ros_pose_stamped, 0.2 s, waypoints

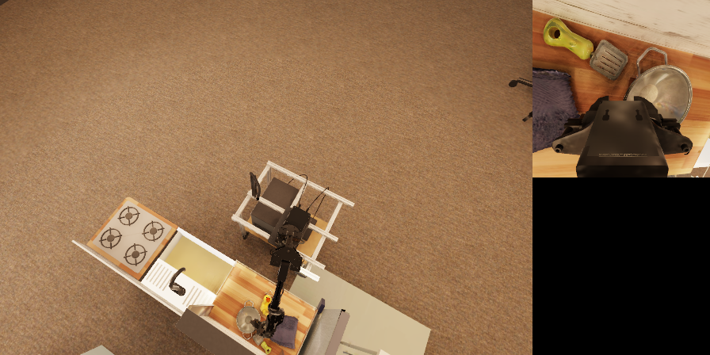R 356 59 36, 7 -23 -97, 21 -95 24, 29. Camera 329 73 1335, -38 -22 -90, -49 87 0
pose: {position: {x: 0.3565, y: 0.0591, z: 0.0363}, orientation: {x: 0.986, y: 0.110, z: 0.023, w: 0.122}}
gripper: {position: 0.0288}

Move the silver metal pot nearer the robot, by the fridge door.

pose: {position: {x: 0.3536, y: 0.0520, z: 0.0310}, orientation: {x: 0.986, y: 0.105, z: 0.015, w: 0.126}}
gripper: {position: 0.0283}
